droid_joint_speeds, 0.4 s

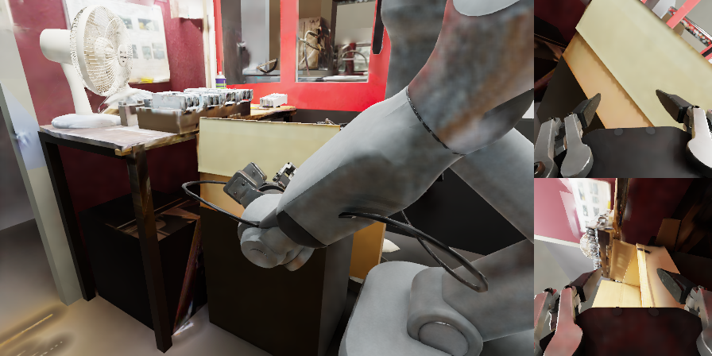R joints -98 50 23 90 104 -5 -43, 376 -267 657, 89 46 -3, 7 -21 -98, 93. L joints 93 -38 -14 -90 -70 -2 54, 280 172 636, 47 -86 -17, -53 -43 73, 92. Camera -39 734 885, 48 -81 -34, -86 -51 0

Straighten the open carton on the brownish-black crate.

[-0.13, -0.06, 0.19, 0.16, 0.06, -0.04, -0.04, 0.00, 0.13, 0.18, -0.17, -0.11, -0.15, 0.02, 0.13, 0.00]
